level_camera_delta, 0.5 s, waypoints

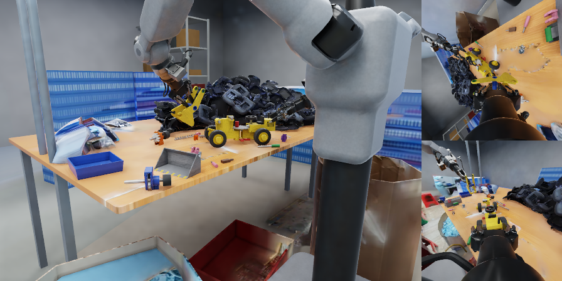R 265 193 1227, -89 45 -6, -6 1 100, 72. L -76 110 1049, 33 66 68, -64 68 -35, 18. Camera 295, 0 23 97, 100 0 0

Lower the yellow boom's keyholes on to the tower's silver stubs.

R441430504472470518501 L547446549524475441482
